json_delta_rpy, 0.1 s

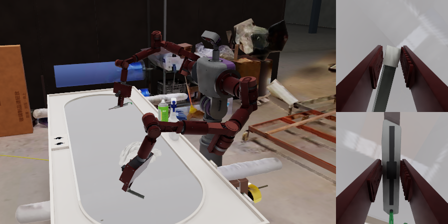R 506 -500 31, 20 8 -98, 40 -91 0, 23. L 716 593 41, 33 -28 -90, -69 -72 -3, 22. Camera 954 1736 796, -33 -88 -34, -94 35 0

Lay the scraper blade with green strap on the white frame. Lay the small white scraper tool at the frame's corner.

{"right": {"position": {"x": -14.8, "y": -15.4, "z": 5.0}, "rotation": {"roll": 0.0, "pitch": 0.0, "yaw": 5.2}, "grip": 0.00}, "left": {"position": {"x": -27.2, "y": 9.4, "z": 2.6}, "rotation": {"roll": 0.1, "pitch": 0.1, "yaw": -1.6}, "grip": 0.00}}
